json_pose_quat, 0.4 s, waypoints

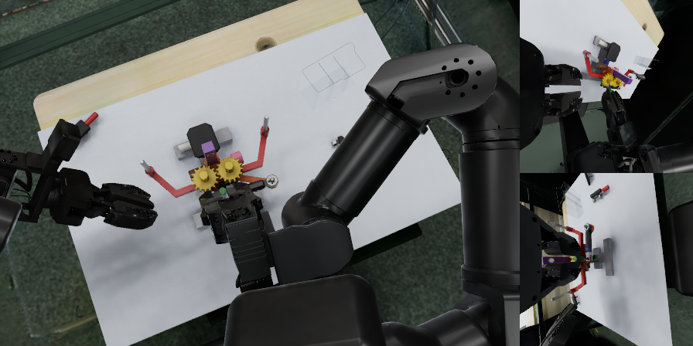R 355 8 155, 52 -2 -85, 9 100 3, 13. L 378 142 165, -32 -72 -62, -86 -5 51, 14. Camera 131 40 1046, 25 -12 -96, -39 -92 1
{"right": {"position": [0.355, 0.008, 0.155], "rotation": [0.271, 0.046, 0.962, 0.003], "gripper": 0.013}, "left": {"position": [0.378, 0.142, 0.165], "rotation": [0.425, 0.719, -0.541, 0.097], "gripper": 0.014}}

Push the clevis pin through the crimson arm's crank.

{"right": {"position": [0.355, 0.007, 0.147], "rotation": [0.270, 0.047, 0.962, 0.003], "gripper": 0.000}, "left": {"rotation": [0.424, 0.719, -0.541, 0.097], "gripper": 0.016}}
